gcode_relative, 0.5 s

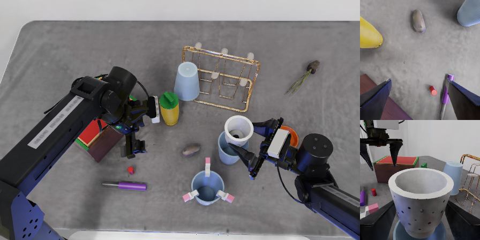R 304 -130 163, 49 86 -14, 87 -49 0, 62. L 303 121 143, 0 -31 -95, -99 -16 5, 76. Camera 1 -6 864, 44 3 -90, 2 -100 -3

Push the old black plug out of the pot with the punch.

T1 G91 G1 X0.0 Y0.0 Z0.0 A0.0 B0.0 C0.0 S21.3
T2 G91 G1 X-48.1 Y5.4 Z-34.7 A12.3 B1.4 C-5.2 S75.8
